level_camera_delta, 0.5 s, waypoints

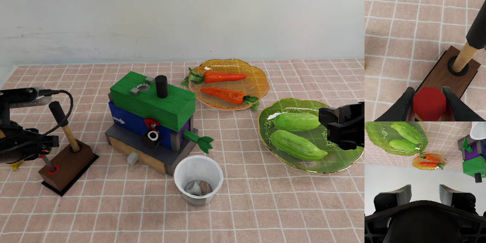R 222 258 265, -14 53 84, -99 0 -16, 51. L -301 392 328, -6 77 63, 100 -1 10, 19. Camera 529, -2 71 70, 100 3 0

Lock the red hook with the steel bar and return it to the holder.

R500500500500500500501 L502503500502502501481
